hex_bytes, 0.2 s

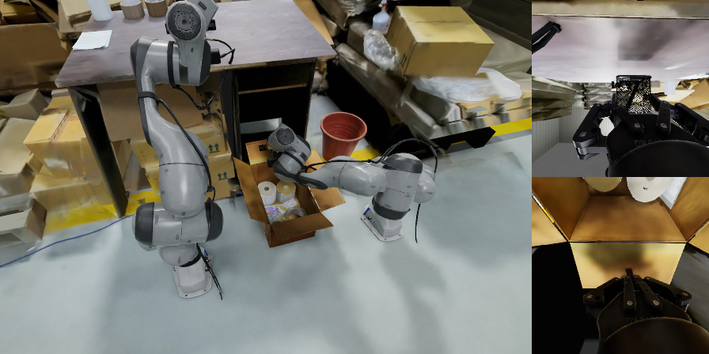R 15 931 986, -17 76 62, -96 1 -27, 1. L -235 344 920, -19 37 91, -98 0 -21, 75. Camera 1195, 0 76 65, 100 0 0

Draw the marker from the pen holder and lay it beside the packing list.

8317FD810800800800FCB90C7A253886B80082F9A3
